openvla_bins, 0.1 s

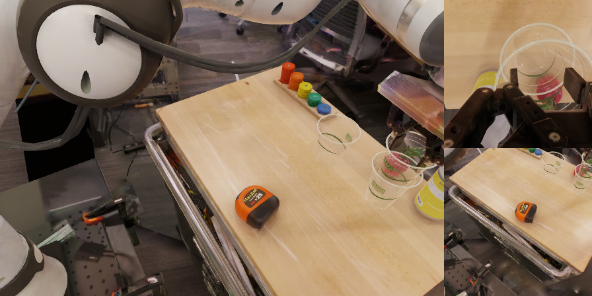R 349 15 595, -2 68 73, -46 -65 60, 54. Camera 595, 0 -67 -74

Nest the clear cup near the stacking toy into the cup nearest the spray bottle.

128 131 131 128 128 128 159
